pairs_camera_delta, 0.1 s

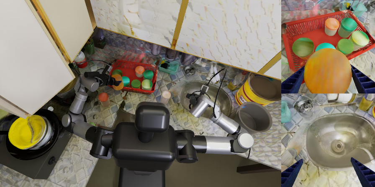R 409 31 1190, 29 -20 94, 90 39 -20, 103. L -183 -110 1256, 50 -19 84, 81 43 -39, 91. Camera 1269, 1 -47 -88

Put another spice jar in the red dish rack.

R: position x=+0 y=+0 z=+0 grip=+1 | L: position x=+15 y=-59 z=+33 rotation rx=-0.5 ry=-1.5 rz=-7.1 grip=-41
